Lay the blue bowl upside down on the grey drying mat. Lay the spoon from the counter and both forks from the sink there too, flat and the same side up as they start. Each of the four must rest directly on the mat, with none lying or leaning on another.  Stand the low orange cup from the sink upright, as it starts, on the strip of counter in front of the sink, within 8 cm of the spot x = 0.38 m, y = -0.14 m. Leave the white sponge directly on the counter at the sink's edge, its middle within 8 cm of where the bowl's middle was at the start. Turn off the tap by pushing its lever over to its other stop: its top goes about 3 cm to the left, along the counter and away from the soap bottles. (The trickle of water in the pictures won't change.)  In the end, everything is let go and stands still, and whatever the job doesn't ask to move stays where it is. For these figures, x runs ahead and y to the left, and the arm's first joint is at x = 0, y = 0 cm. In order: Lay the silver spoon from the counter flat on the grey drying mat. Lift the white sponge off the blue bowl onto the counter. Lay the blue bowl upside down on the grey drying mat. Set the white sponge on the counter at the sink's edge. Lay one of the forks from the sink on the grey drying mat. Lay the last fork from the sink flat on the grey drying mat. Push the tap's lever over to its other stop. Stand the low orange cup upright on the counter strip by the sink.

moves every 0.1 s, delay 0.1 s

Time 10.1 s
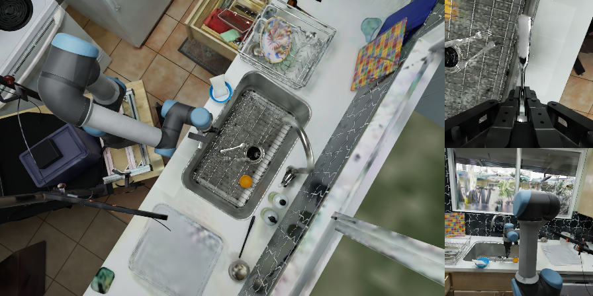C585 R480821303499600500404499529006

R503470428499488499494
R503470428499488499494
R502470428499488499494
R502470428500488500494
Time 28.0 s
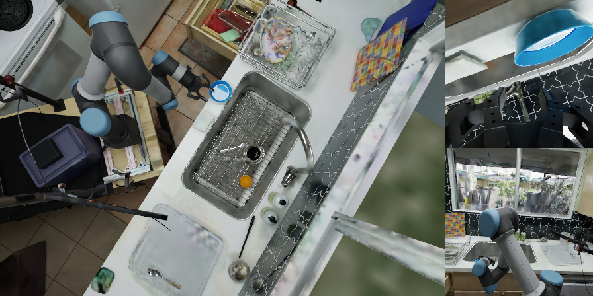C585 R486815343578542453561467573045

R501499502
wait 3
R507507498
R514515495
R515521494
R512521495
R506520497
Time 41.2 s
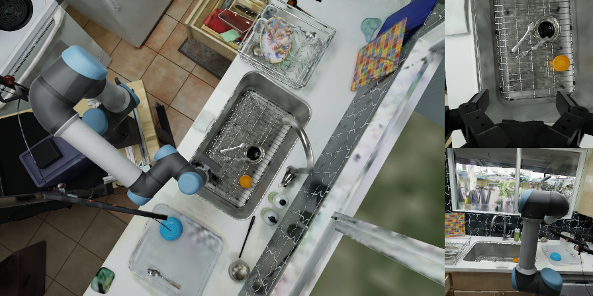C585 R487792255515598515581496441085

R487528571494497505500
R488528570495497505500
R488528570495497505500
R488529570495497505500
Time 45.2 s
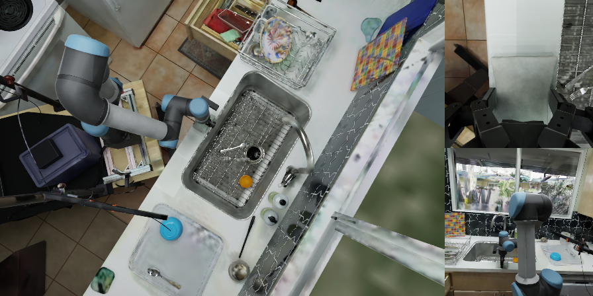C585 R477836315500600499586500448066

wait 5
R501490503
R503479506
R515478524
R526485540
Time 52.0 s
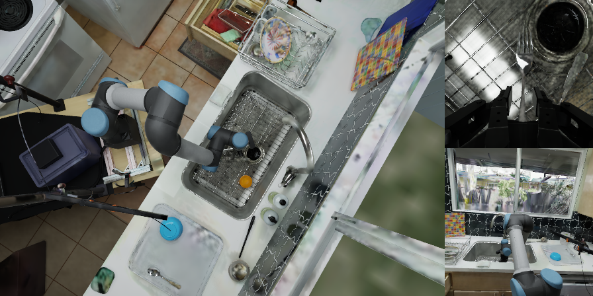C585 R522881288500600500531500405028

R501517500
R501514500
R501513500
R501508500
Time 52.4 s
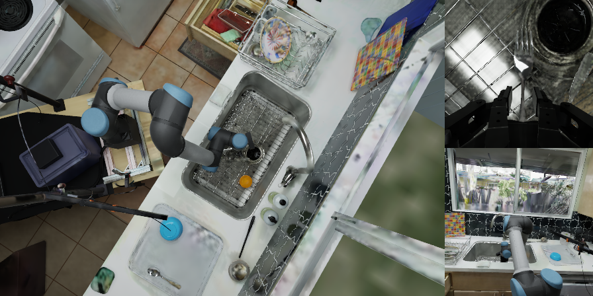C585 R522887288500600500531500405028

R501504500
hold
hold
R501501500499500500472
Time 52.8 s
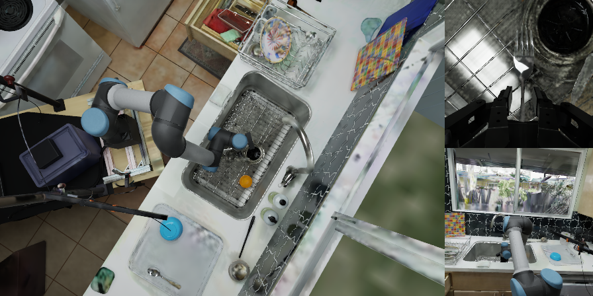C585 R522888288500600500531500405028

R501501500500500500472
R500500500500500500474
R500500500500500500489
R499500501500500500490
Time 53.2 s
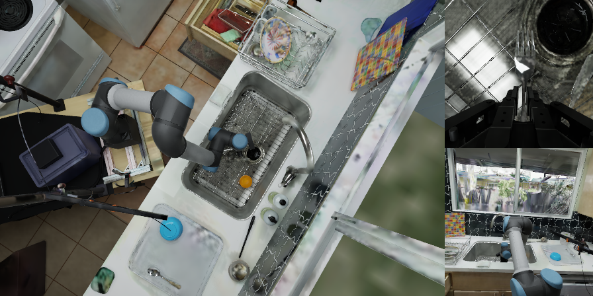C585 R523888288500600500530500405011

R500500501500500500490
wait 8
R499487500
R499474499
R496452494500501500490
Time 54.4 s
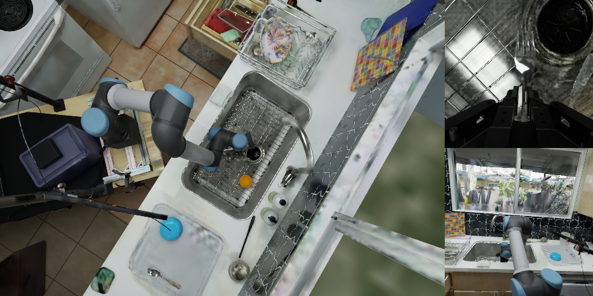C585 R522886288500600500530500405011

R493440489500502499490
R488430482500504499490
R485428478500505499490
R483429473500506500490
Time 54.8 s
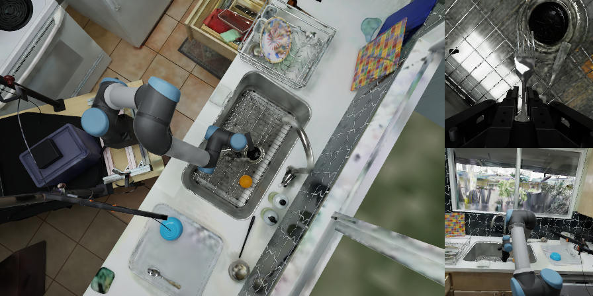C585 R519865284500600500528500404011

R482430470500505500490
R481433466500506500490
R479434463500506499490
R477437459500507499490
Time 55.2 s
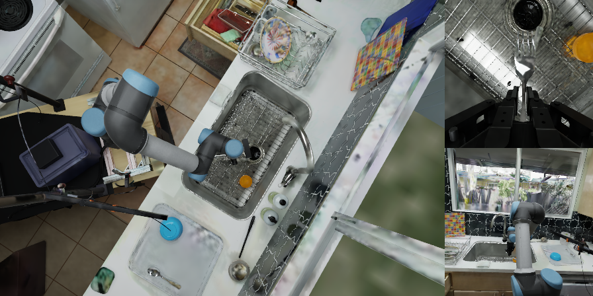C585 R513841273500600500521500402011

R476439457500506500490
R475442453499507500490
R475444451499507500490
R474447447499507499490
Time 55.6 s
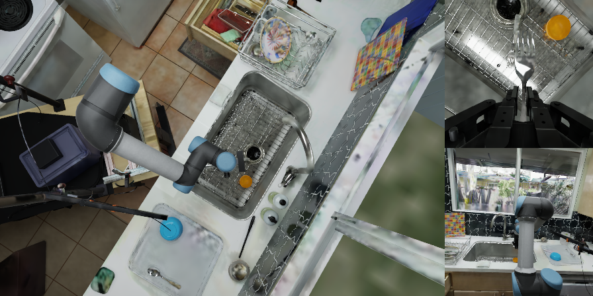C585 R504820258499600500513500401011

R474449445500507499490
R473451443500507499490
R473453442500507499490
R472456440499508499490
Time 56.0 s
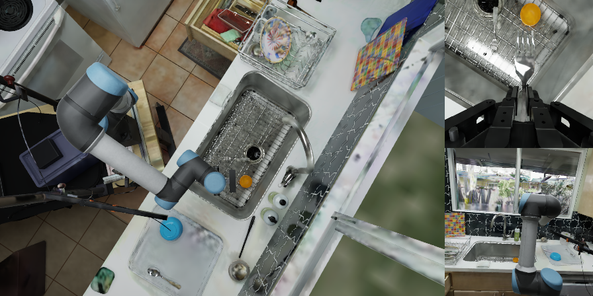C585 R495802239499600501504501400011

R471459438499508499490
R471462436499509500490
R470465435500508500490
R470471433499509500490
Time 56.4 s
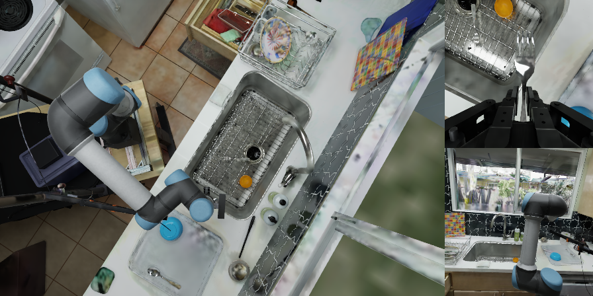C585 R484789217499600500494500400011

R469476432499509499490
R469483430499510499490
R468488429500511499490
R469499429500511500490
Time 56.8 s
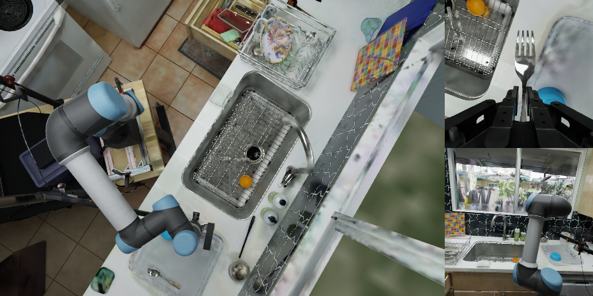C585 R474781192500600500482500402011

R469506430500511500490
R470519432500510500490
R470526434500510500490
R472537438500509500490
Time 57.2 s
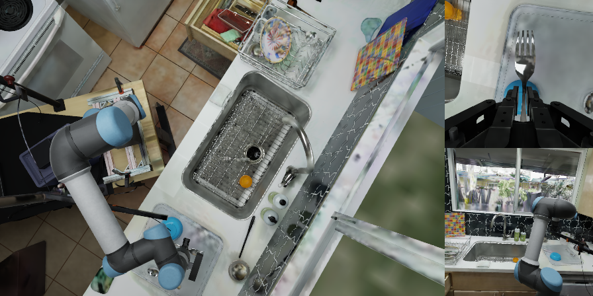C585 R463785168500600500469500405011

R473542441500509500490
R474549445499509500490
R475552448499509500490
R477556452499508500490
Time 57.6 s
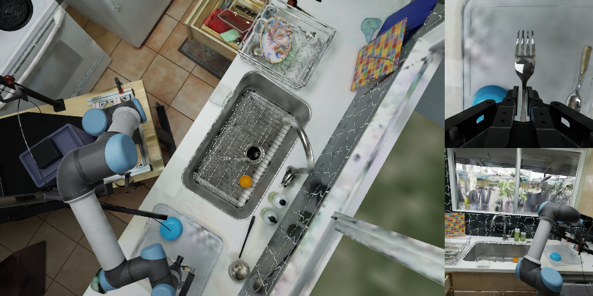C585 R454801147500600500459500409011

R478557454500507500490
R482553461500506500490
R484547468500505500490
R490535480499504499490
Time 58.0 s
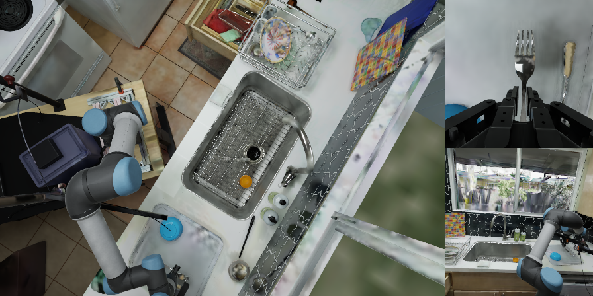C585 R447821132499600501451500413011

R493526487
R497518493
R498517496
R498510497
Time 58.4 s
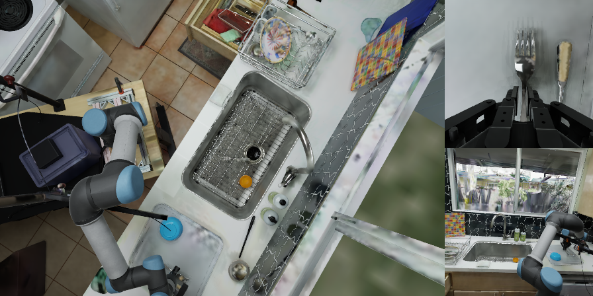C585 R446830128500600500449500414011

R498505498
R498501498500500500517
R499501499500500500517
R499501499500500500517
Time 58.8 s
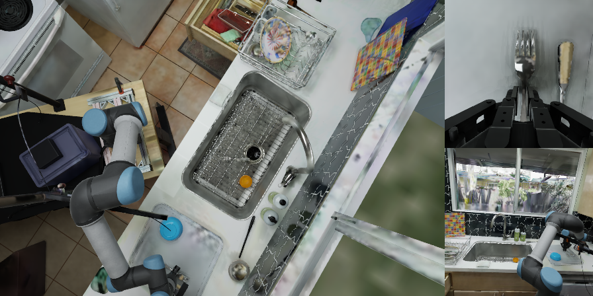C585 R445832128500600500449500414016

R499500499500500500508
hold
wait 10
R500487500
R500474500
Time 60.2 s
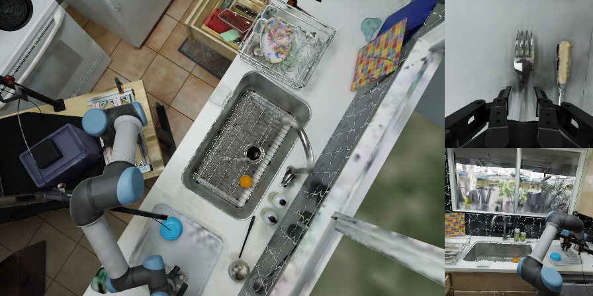C585 R445832128500600500449500414028

R505453510500499500500
R510441519500497500500
R517435534499495500500
R521438542499494500500
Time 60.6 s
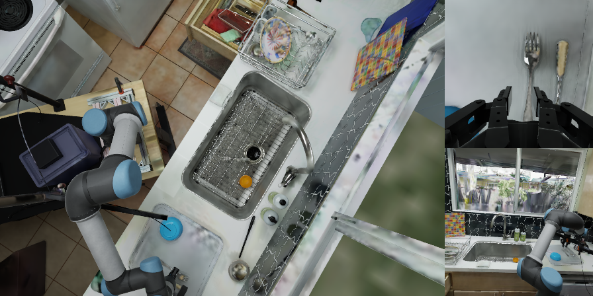C585 R447817132500600501451501413028

R524442551499493500500
R525444553500493500500
R527450557500493500500
R528454559500493500500
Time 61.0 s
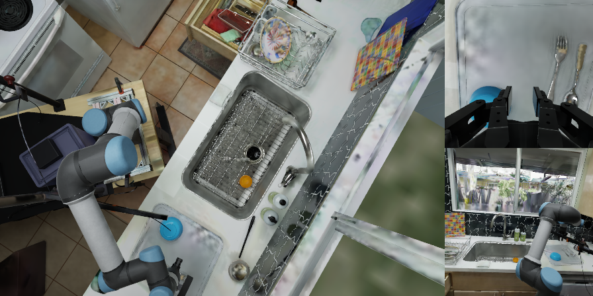C585 R455796149500600500458500409028

R530462564500493500500
R530467566500493500500
R532477570500494500500
R532483571499494500500
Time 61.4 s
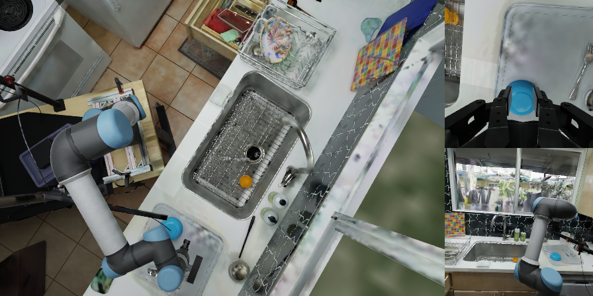C585 R465783172500600500466500406028

R534494572500494500500
R534499571500494500500
R535509570500495500500
R536514569499495500500
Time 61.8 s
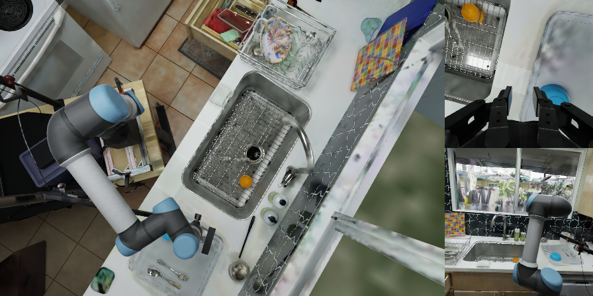C585 R477781197500600501473500404028

R537522566499495500500
R537526564500495500500
R536533561500495500500
R536538559500495500500
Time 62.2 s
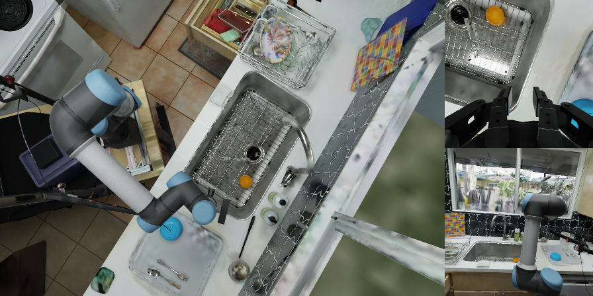C585 R490789221500600500479500402028

R536544555500495500500
R535547553500495500500
R534551549500495500500
R533554548500496500500
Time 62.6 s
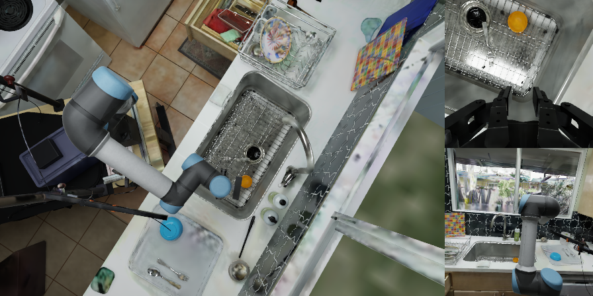C585 R501802238500600500484500401028

R532557544500496500500
R531560542500496500500
R529563538500496500500
R527565536500496501500
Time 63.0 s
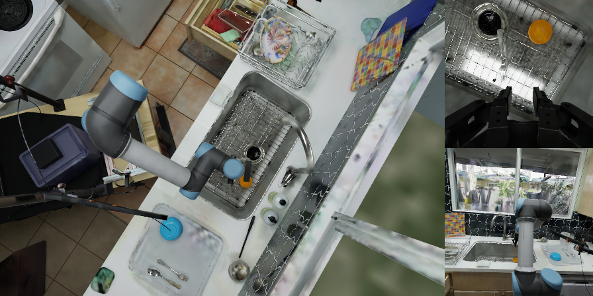C585 R514825255500600500490500401028

R526567531500496500500
R525568528500496500500
R521565522500497500500
R518560518500497500500
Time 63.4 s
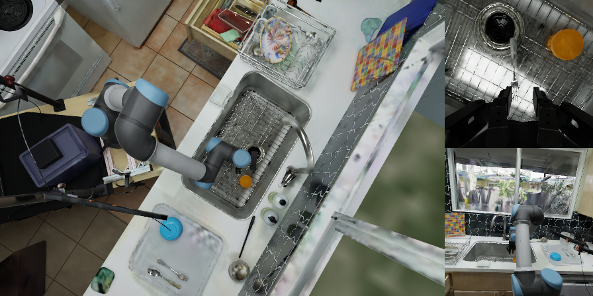C585 R523850266500600500495500400028

R513543511
R509530508
R504513504
R502505503
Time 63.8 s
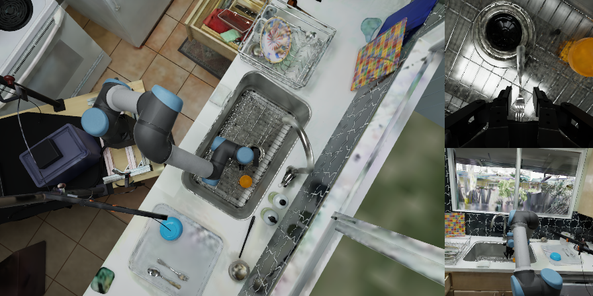C585 R527865270500600500497500400028

R501499502
R501499502
R501499502
R501499501
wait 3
R500510501
R500521501
R499536501
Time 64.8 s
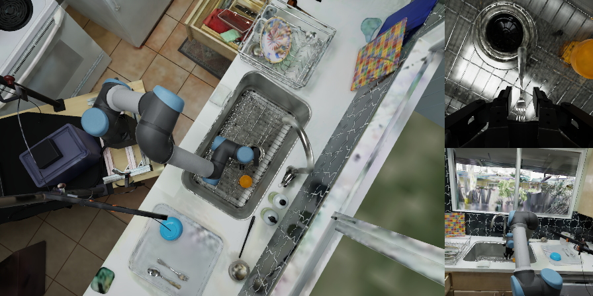C585 R528867270500600500497500400028

R498543500
R498539501
R499530500
R499521500
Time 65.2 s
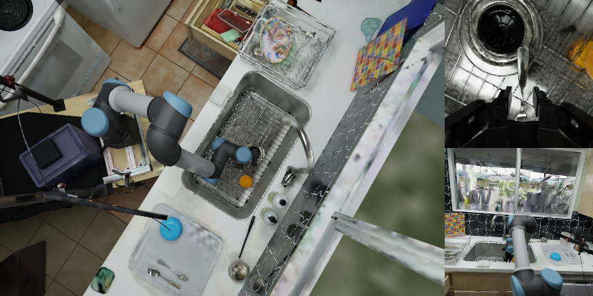C585 R527881271500600500497500400028

R499518500
R499515500
R500514499
R500510500
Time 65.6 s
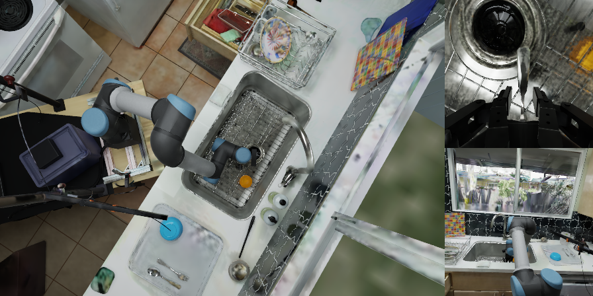C585 R527887271500600500497500400028

R499505500
hold
hold
R499501499500499500472
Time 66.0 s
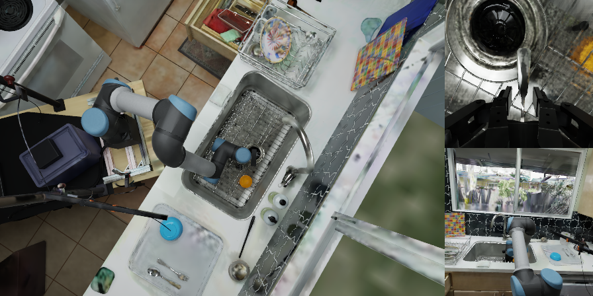C585 R527888271500600500497500400028

R499501499500499500472
R499501499500500500473
R499500500500501501488
R499500500500500501487
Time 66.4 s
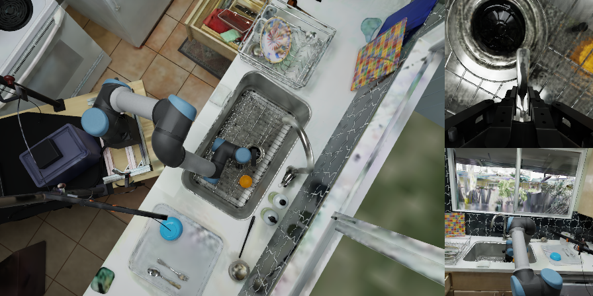C585 R527888271501600500498500400011

R498501500500500501491
R497501501500500500491
R497502501500500500492
R497502501500500501492
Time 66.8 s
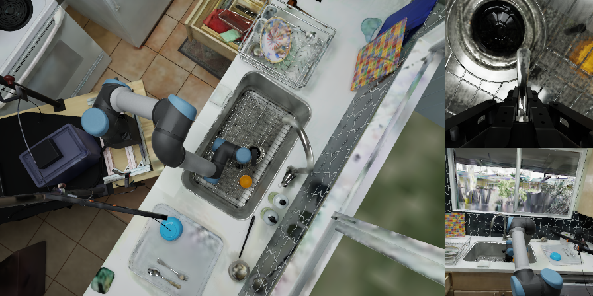C585 R528887270501600499497499400008

R497502501501500501492
R497502501
R498502501
R497502501
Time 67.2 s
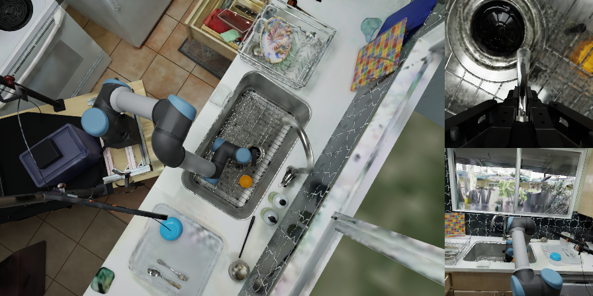C585 R528887270501600500497500400008

R497502501
R497502501
R498502501
R498502501
R497502501
R497502501
R497502501
R497502501
R498502501
R498502501500500501520
R497502501500500501520
R497502501500500501520
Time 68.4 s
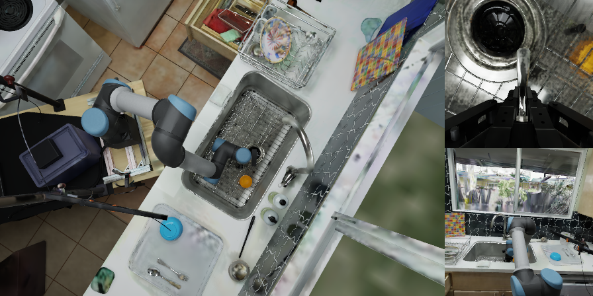C585 R528887270501600500497500400013

R498502501500500501510
hold
hold
hold
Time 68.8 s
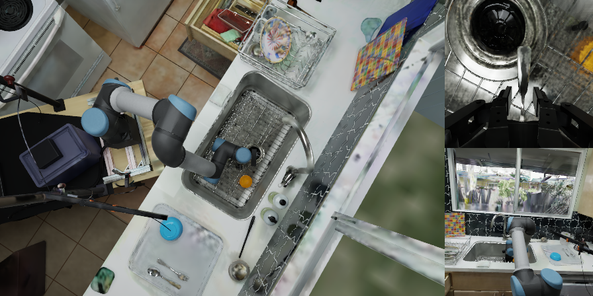C585 R527888271500600500497500400028

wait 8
R500501500
R500502500
R500502500501500499500
R500502500
R500503500
R500503499
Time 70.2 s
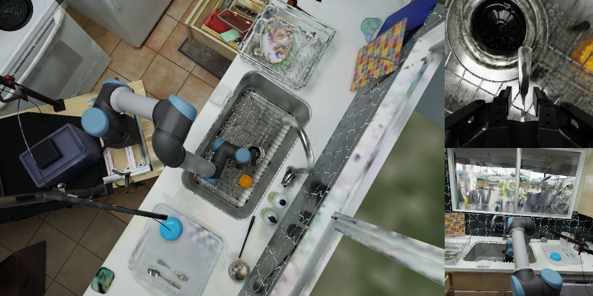C585 R527888271500600500497500400028

R500503499
hold
R500502499
R500502499
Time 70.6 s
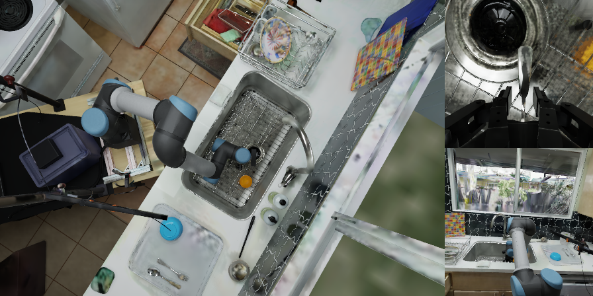C585 R527889271500600500497500400028

R500500500
hold
R499499500
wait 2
R500498499
R501498498
R501498498
R501498498
R500498498500500500472
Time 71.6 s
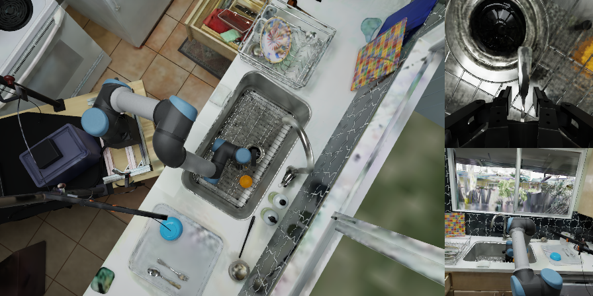C585 R527889271500600500497500400028

R500498498500500500472
R500498499500500500473
R501499499499500500487
R501499499499500500487
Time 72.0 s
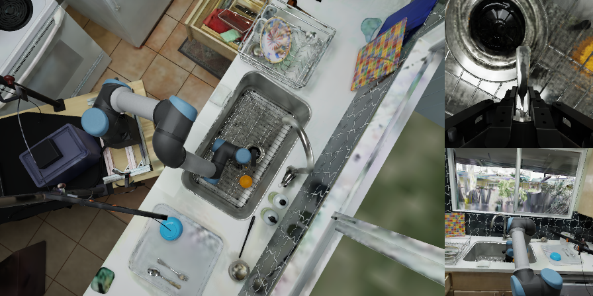C585 R527889270500600500497500400014

R500499500500500500487
hold
hold
hold
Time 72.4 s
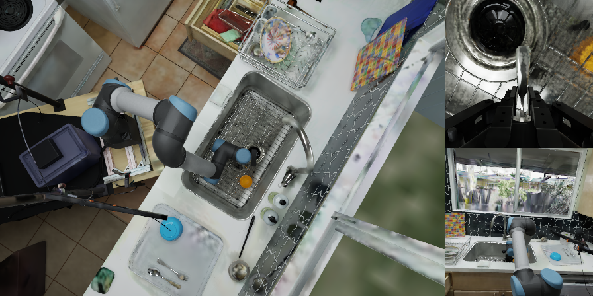C585 R527889270500600500497500400014

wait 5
R500487500
R500474499
R496452495500501500490
R492440492
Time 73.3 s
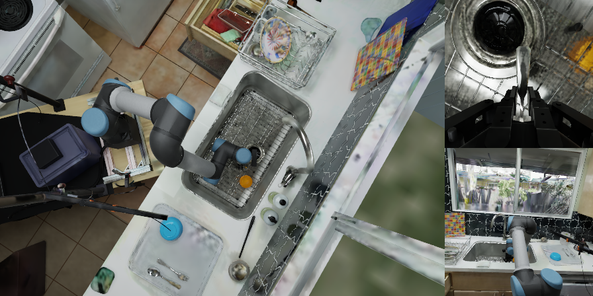C585 R527883270500600500497500400014

R487430486500503500490
R486429483
R483428479500503500490
R482429478500503500490
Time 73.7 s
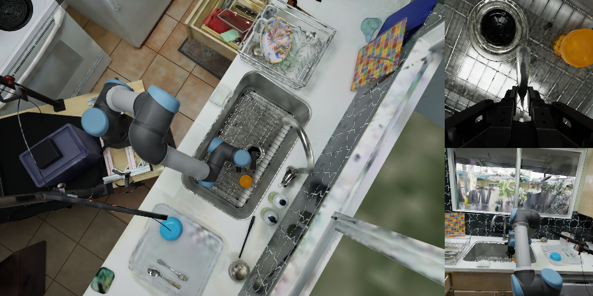C585 R523858265500600500495500400014

R480430476500504500490
R479431474500504500490
R477433471500504500490
R476435468500504501490
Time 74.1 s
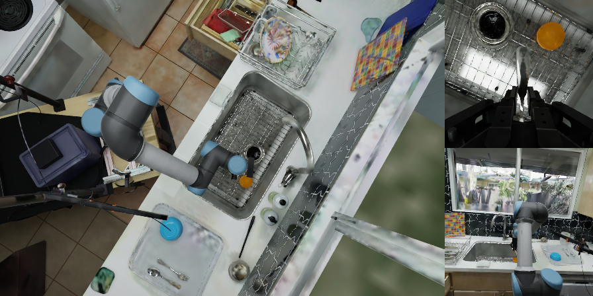C585 R517836258500600500491500400014

R474437465500504501490
R474438462500504500490
R472441459500505499490
R471443456500505500490
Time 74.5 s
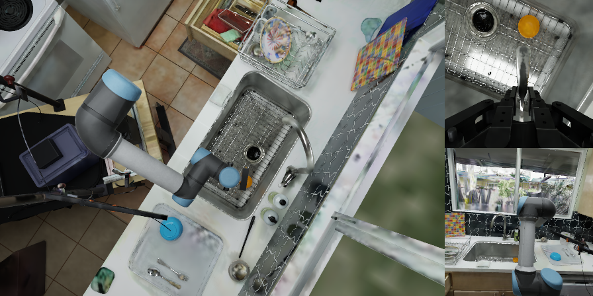C585 R507810244500600500485500401014

R471448451500506500490
R472451446499506500490
R474458440499506499490
R475462436499506500490
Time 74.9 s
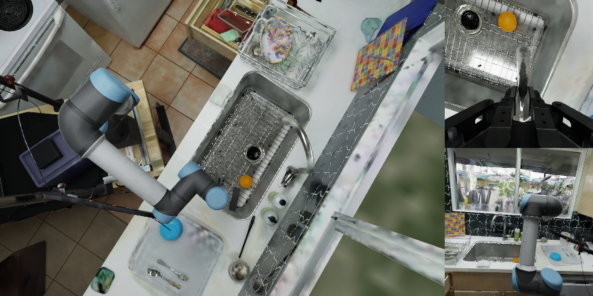C585 R497791226500600500478500402014

R478471431500506500490
R480478428500506500490
R483489425500506500490
R486495424500506500490
